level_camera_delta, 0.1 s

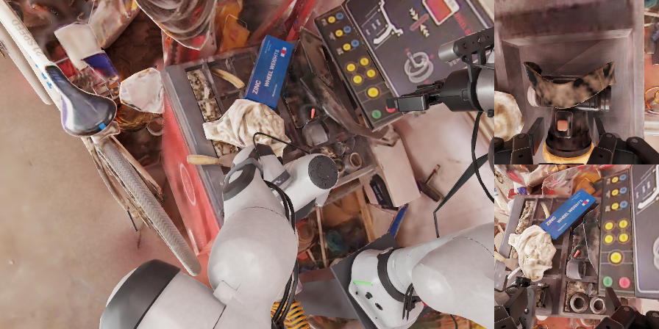R 459 539 398, -23 88 42, 89 1 46, 88. L 297 930 316, 3 97 23, 35 21 -91, 59. Camera 929, 21 91 36, 98 -22 0

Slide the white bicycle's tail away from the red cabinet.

L498500498
